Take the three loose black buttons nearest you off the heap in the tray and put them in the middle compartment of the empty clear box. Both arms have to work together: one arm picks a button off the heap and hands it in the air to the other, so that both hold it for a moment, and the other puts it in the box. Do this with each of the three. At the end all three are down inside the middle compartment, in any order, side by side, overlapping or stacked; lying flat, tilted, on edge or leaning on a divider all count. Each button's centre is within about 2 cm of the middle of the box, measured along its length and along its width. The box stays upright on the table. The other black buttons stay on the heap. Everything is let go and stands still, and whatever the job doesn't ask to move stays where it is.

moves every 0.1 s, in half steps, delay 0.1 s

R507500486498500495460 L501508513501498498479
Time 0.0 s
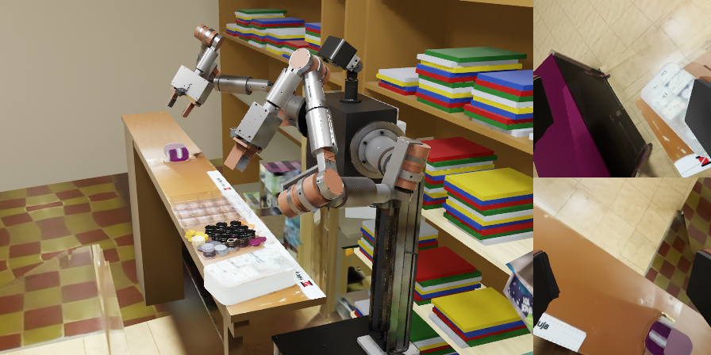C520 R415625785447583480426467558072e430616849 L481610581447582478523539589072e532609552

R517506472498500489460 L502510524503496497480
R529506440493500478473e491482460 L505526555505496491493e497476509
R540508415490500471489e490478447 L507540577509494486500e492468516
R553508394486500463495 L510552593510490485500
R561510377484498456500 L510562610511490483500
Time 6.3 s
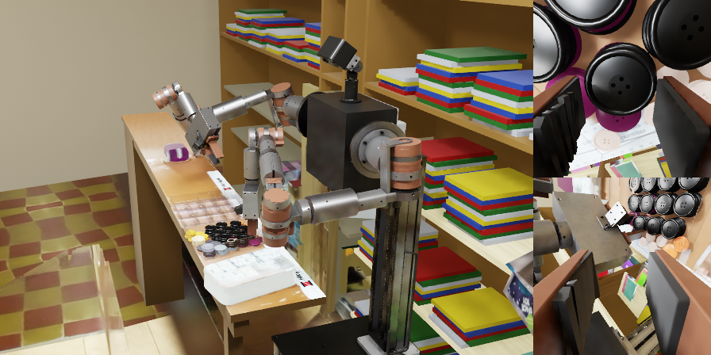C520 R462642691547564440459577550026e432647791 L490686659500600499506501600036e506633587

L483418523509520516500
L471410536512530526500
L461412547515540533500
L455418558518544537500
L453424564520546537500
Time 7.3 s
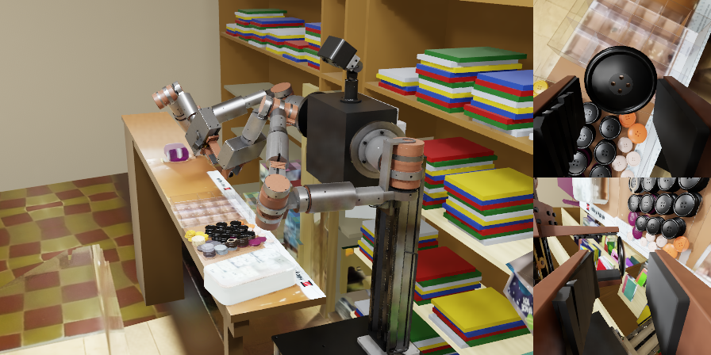C520 R462642691547564440459577550026e432647791 L470649685461580545573498568036e506627586

L489490511507512511500
L496496505502506505500
Le499510504
Le498508506
hold
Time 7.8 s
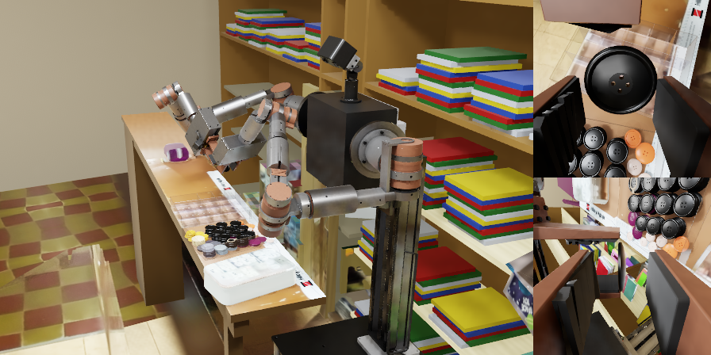C520 R462642691547564440459577550026e432647791 L468647686459577550577500564036e507630584

hold
hold
R504504500
R511508500
R514512497
R514514492
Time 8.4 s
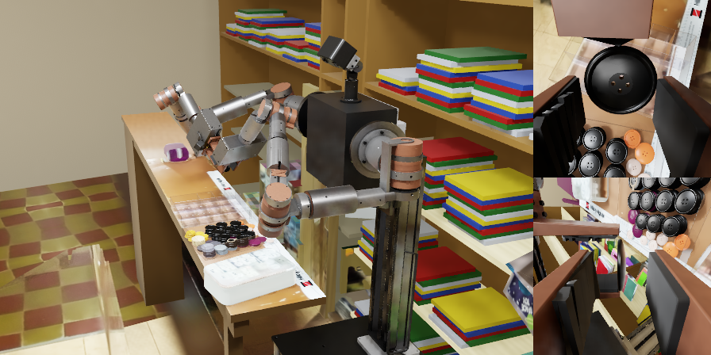C520 R464643691547564440459577550026e432648791 L468647686459577550577500564036e507631585

R511510493
R506506496
R503504499500500500479
R500502500500500500479
R500500500500500500495
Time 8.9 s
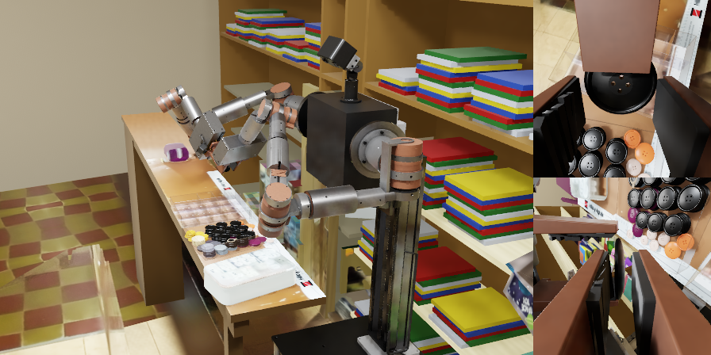C520 R465645690548564440459577550005e433649791 L468647686459577550577500564036e507631585

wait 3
R500500500500500500506
hold
L500500500500500500514
L501500498500500500507
R495496507 L505506493
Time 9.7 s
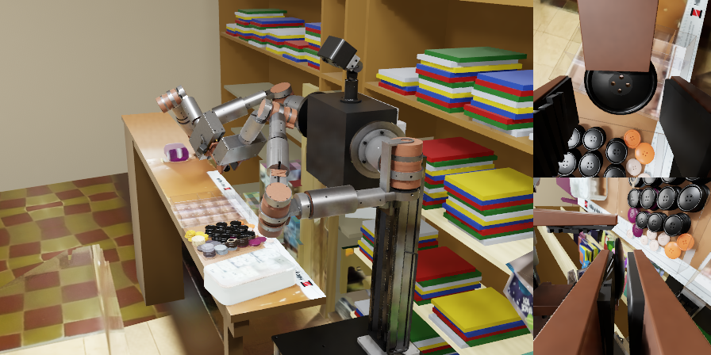C520 R465645690548564440459577550005e432649791 L468647686459577550577500564046e507631584

R490494515 L509514488
R477502532506502502500 L520526475496492492500
R467512548511506506500 L528536466493484485500
R465526555515512510500 L532542459489474479500
R463536559519514511500 L536548456485464473500
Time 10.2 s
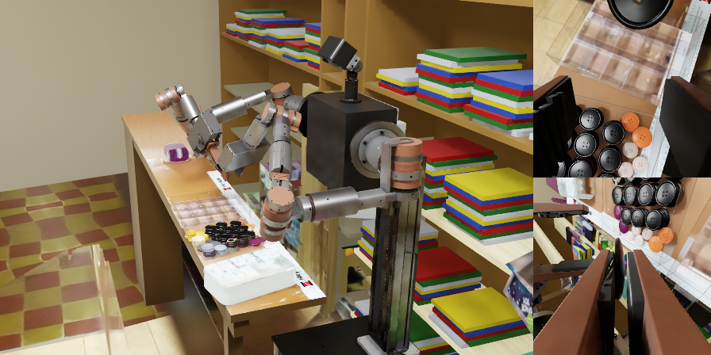C520 R461647697545569443459573555005e431648796 L473653681461581544571496570044e508632583

R464544557522516515500 L534552459484462468500
R467550554524516515500 L531554462483460466500e490500528
R472556547524516515500 L528558466481458465500e487508534
R474560541524516515500 L526562471483460466500
R480562531524516515500 L518562479483460466500
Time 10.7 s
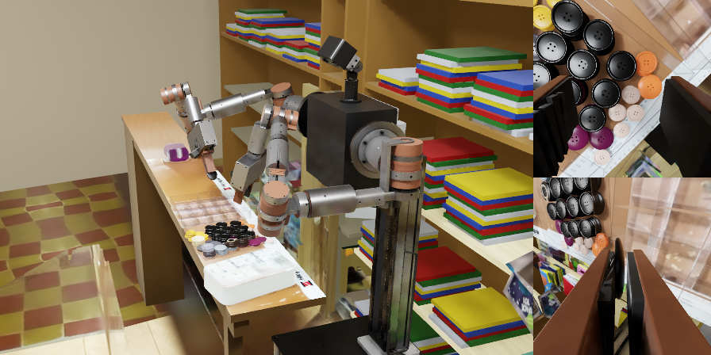C520 R452661712525586456461551576005e428645805 L482669669479597515534493594044e505631589

R486562520523516513500 L514560484482460468500
R495550509517512511500 L509550493486468474500
R498540499514510509500 L505540498491476479500
R501524496509504505500 L503524499493486489500
R503512497 L501512498498494495500
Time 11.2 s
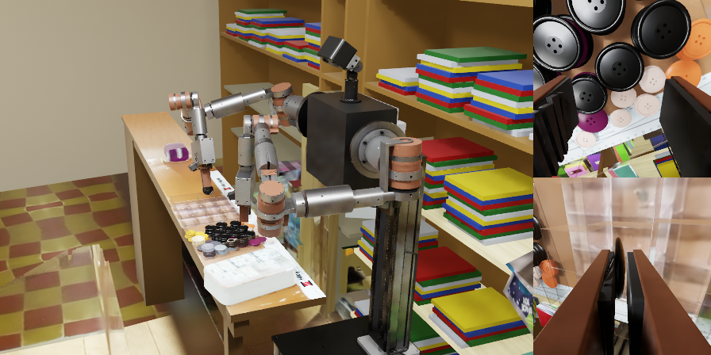C520 R450674715512594467466535587005e428645804 L484680667498600501507499600044e503633596

R501504498 L500504500
hold
hold
hold
R504510495 L503506499
R508520490500502500500 L504512500
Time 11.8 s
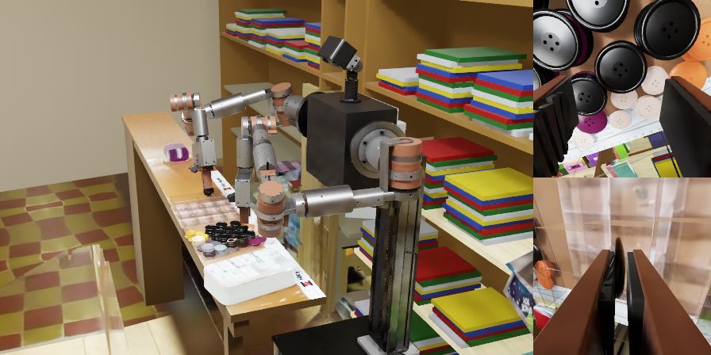C520 R450674714512594467465535587005e429646803 L484681667499600501506499600044e503634596

R509534486 L502518501
R510544485 L499522502
R509544488 L498522499
R506538489 L496520499
R505526493 L496512499
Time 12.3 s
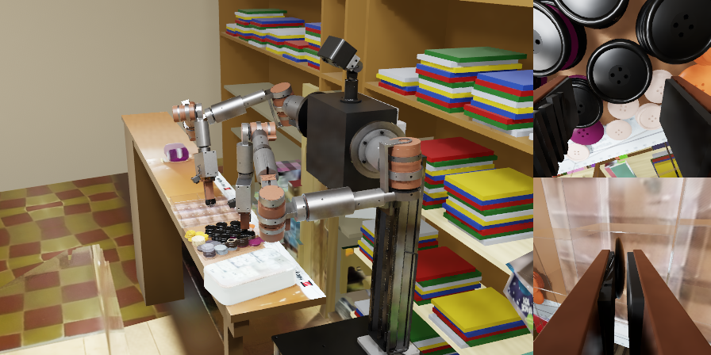C520 R452684711511594467466535588005e430650802 L484686667500600500506500600044e504637596

R504514495 L498506499
R501506498500500500514 L500504500500500500487
R500502500500500500507 L500502500500500500487
L500500500500500500494
L500500500500500500495
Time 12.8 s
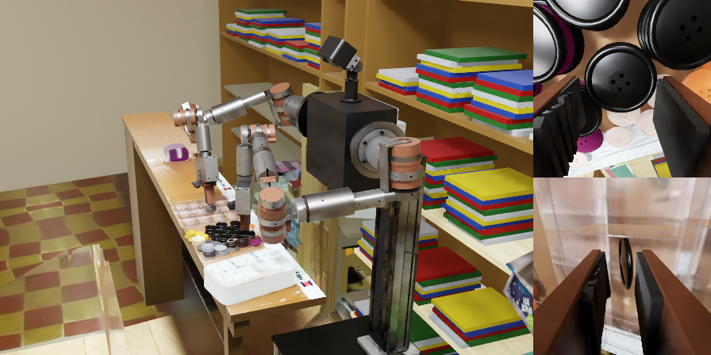C520 R452686710512594467467535588012e431651802 L484687667500600500506500600037e504637596

L500500500500500500495
L500500500500500500505
R498484506 L500486500
R496468511 L499472502
R493434514 L495446509504510508500
R491406518 L489424513507520515500
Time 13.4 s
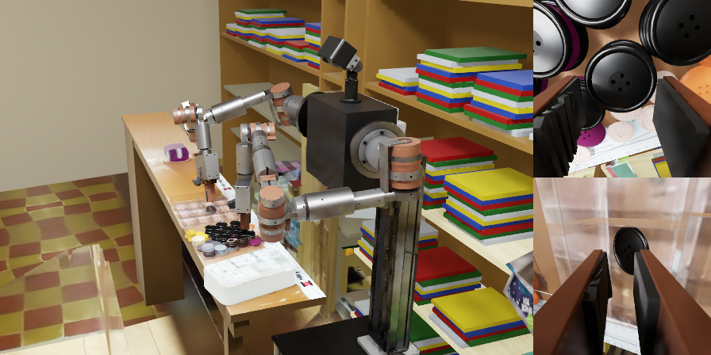C520 R453680712513594469466534588012e430648801 L483683667499600501508499600037e504635596

R497388503491496497500 L482414521514532526500
R502384488482490491500 L476412530517540534500
R512386468475484486507 L469416538518542537500
R519392454470480482507 L465420542520546537500
R529412438468478482500 L464428546519546539500
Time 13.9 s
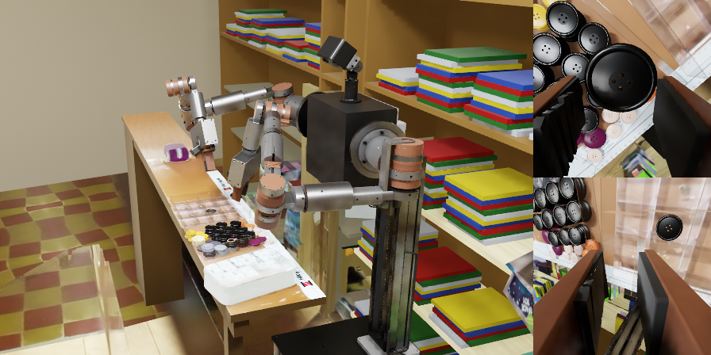C520 R454651708525586455461551576019e429640798 L477661676474594522546493588036e504628592

R537428429468478482500 L463434548519544539500
R540464434470480482500 L468448539519542535500
R539494442471480481500 L473458533516538532500
R525508467481486487500 L482478519510524519500
R514512486490492492500 L492490510507514511500
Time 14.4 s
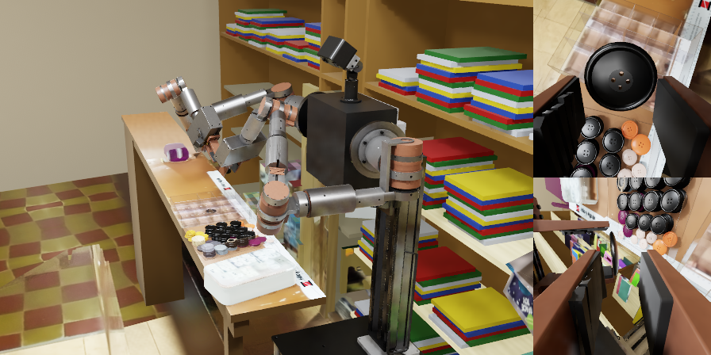C520 R463643693546567442459574553019e431645791 L469648686460579547575499566036e506631587

R505506493495496496500 L497496503502506505500
hold
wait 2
R503502499
R506506496
R509510493
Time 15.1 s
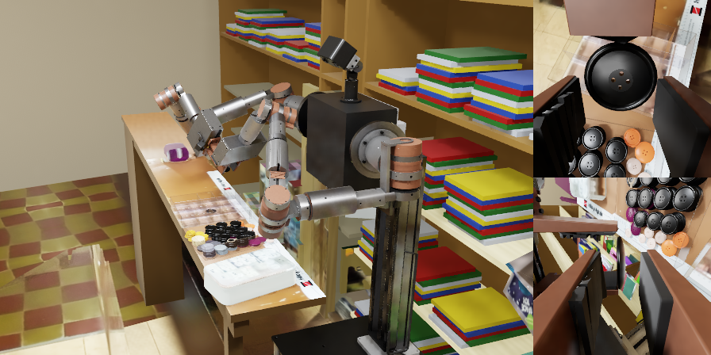C520 R464643691548565441459576550019e432648791 L469647686460577549577500563036e506633586

R509510493
R507508494
R504506495
R501502498500500500486
R500500500500500500486
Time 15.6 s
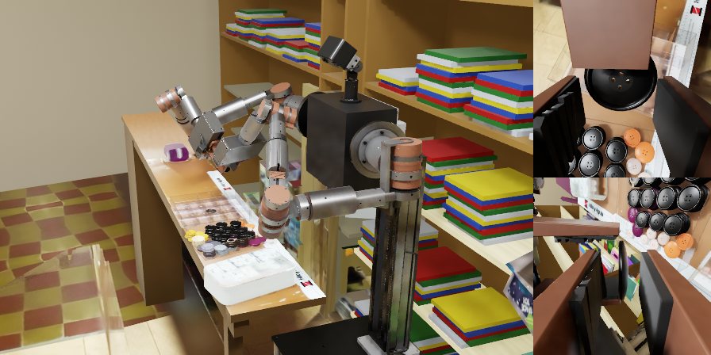C520 R465645690548565441459576550008e433649790 L469647686460577549577500563036e506633586

hold
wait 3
R500500500500500500506
hold
L500500500500500500514
L500500500500500500507
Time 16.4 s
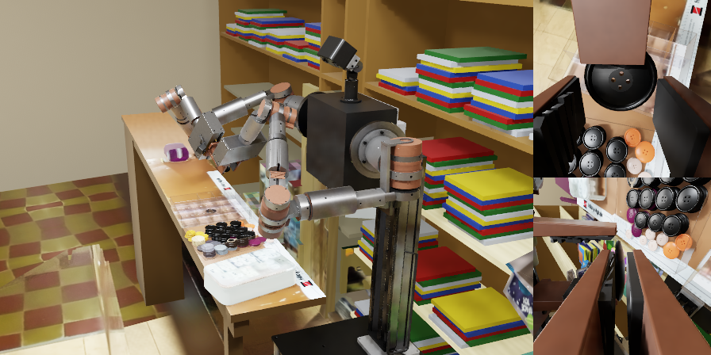C520 R465645690548565440459576550005e433649790 L469647686459577549577500563044e507633586

R495496507 L504506495
R490494515 L508512490
R479504533505504504500 L518526481498490493500
R469516548509508505500 L525538473495482485500
R465528555515512510500 L526548471489470477500
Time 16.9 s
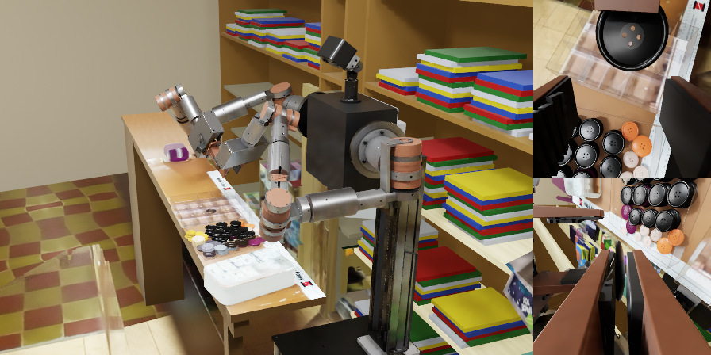C520 R462646696545567442458574553005e432649794 L472651683460579546573497569044e507634586

R464538557521514512500 L526552471487460472500
R467548554523516513500 L525558479484458468500
R468554550524518515500 L522560482483456466500
R473560543524516515500 L518562487484454464500e485506552
R477562538524516515500 L515564489484452464500e487514553
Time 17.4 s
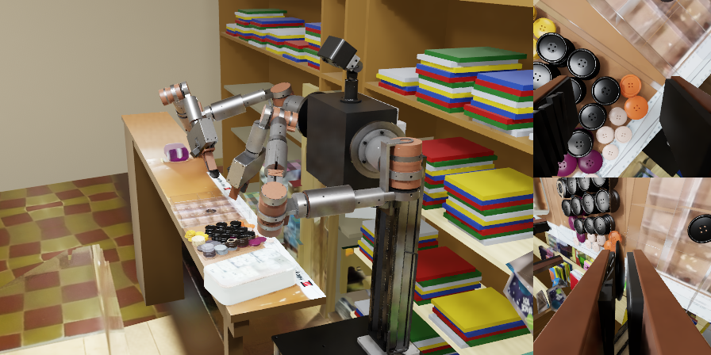C520 R454659709529583452460556573005e429646803 L478667676473595519536492593044e504633593

R483562528525516514500 L513562494485454467500
R489562519523516513500 L508558496485456467500
R495550507519512511500 L504546500489466472500
R501540498515510510500 L502536501491472478500
R502524494507506505500 L501522498494484487500
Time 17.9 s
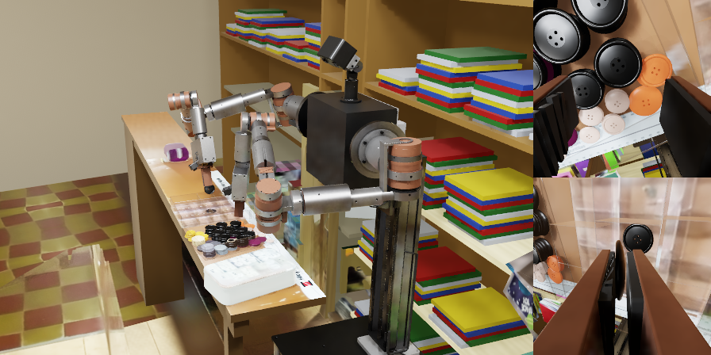C520 R450673714513593467467536587005e429646803 L479680675497600502498498600044e502635604

R501512496 L500510500497494497500
R500504500
hold
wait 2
R501510498 L500506500
R502518494502500501500 L498510499
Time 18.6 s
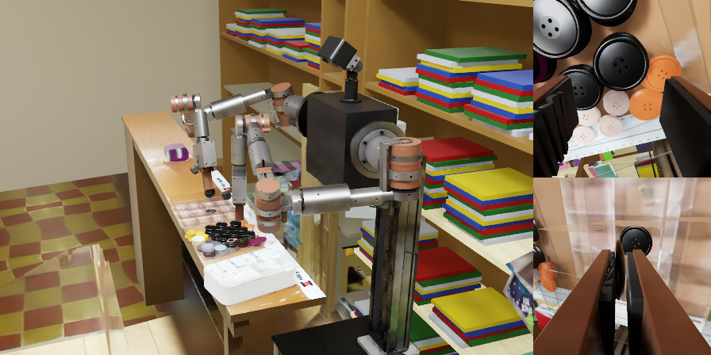C520 R451675713512594467467535588005e429646802 L479682675499600500495500600044e502636606

R503528491 L496516499
R506534489 L496520500
R505534491 L496518500
R505530491 L496516499
R504520495 L498510499
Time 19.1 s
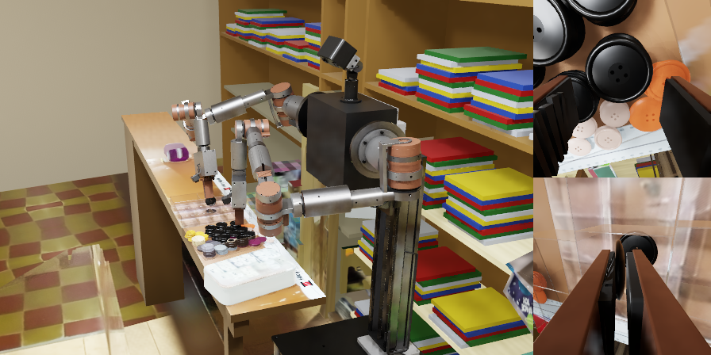C520 R452683711511594468467534588005e430650801 L479686675499600500496500600044e502638606

R503512497 L498506499
R501506498500498500514 L500504500500502500487
R500502500500498500507 L500502500500502500487
L500500500500500500494
L500500500500500500495
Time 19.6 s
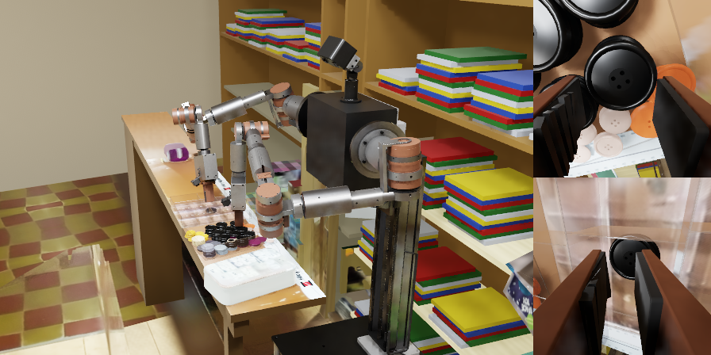C520 R452684710512594468466534588012e431651801 L479687675499600500496500600036e502638606

L500500500500500500495
L500500500500500500505
R499488504 L500490500
R497474507 L500480500
R493448514 L497460501502506505500
R491426518 L495444502505512510500
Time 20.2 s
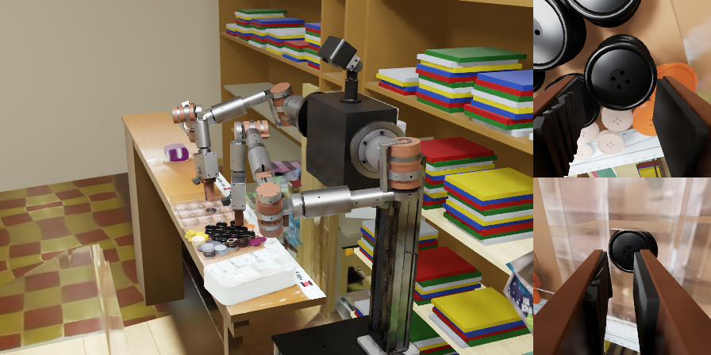C520 R452680712513594469465534588012e430648801 L478684675499600500497500600036e502637605

R494410511494498498500 L493430506510526519500
R499402502491496497500 L493426508512536526500
R506400485482490491508 L489424511514540531500
R511400470477484487508 L484426515515544533500
R521410456473482486500 L482428519515544535500
